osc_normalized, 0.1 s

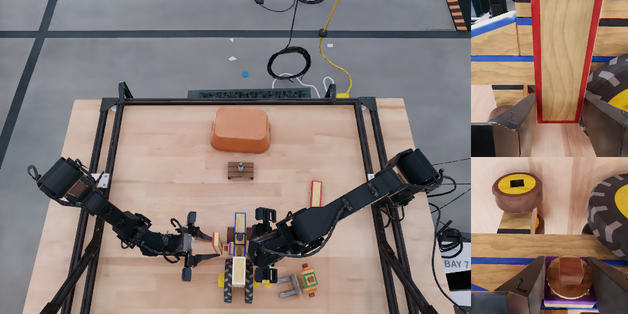R -164 -32 120, 1 50 -87, -100 3 0, 31. L -162 62 93, -3 -97 -25, -100 3 0, 31. Camera -298 -4 1021, 41 1 -91, 0 -100 -1

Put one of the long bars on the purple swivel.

[0.000, 0.000, 0.000, 0.000, 0.000, 0.000, 1.00, -0.002, -0.009, 0.001, 0.000, 0.000, 0.000, 1.00]
